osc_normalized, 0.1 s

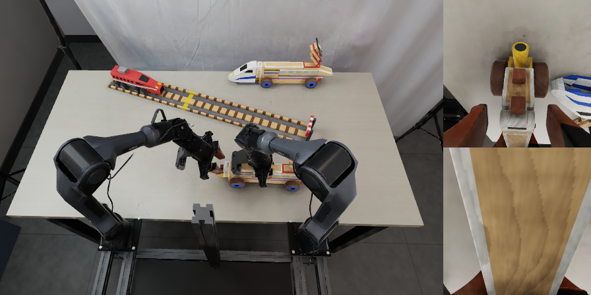R 200 -176 73, -1 -35 -94, 100 -3 0, 31. L 206 -15 109, -5 -55 -83, 100 -4 -3, 50. Camera -192 -49 903, 50 3 -86, 3 -100 -2

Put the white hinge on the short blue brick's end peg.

[0.000, 0.000, 0.000, 0.000, 0.000, 0.000, 0.65, -0.002, -0.002, 0.002, 0.000, 0.000, 0.000, -0.04]
